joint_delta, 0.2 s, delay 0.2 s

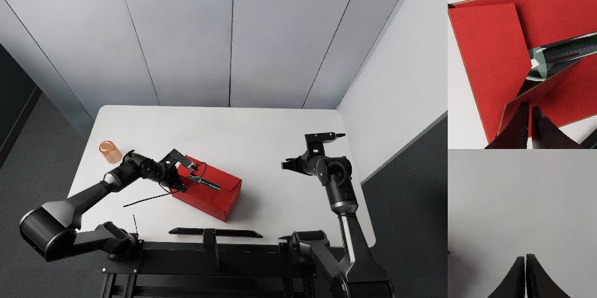R joints 4 53 -51 0 61 0, 229 -289 257, 53 4 -85, 7 -100 0, 0. L joints -33 72 -43 -15 45 11, 203 128 153, 21 -31 -93, -59 -79 13, 0. Camera -158 -40 978, 51 1 -86, 2 -100 0

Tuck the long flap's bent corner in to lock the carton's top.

L531606449505510497500
